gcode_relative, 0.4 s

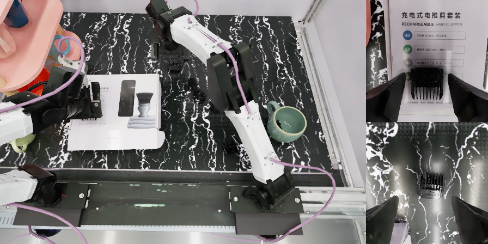R 489 -17 58, 50 2 -87, 1 -100 -1, 79. L 256 230 85, 65 4 -76, 5 -100 -1, 62. Camera -103 -67 724, 45 0 -90, 2 -100 1

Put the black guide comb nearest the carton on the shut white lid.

T1 G91 G1 X0.3 Y-4.8 Z-22.2 A-1.3 B1.1 C-3.9 S79.3
T2 G91 G1 X-3.2 Y-0.9 Z51.1 A-1.2 B-2.0 C0.6 S64.5
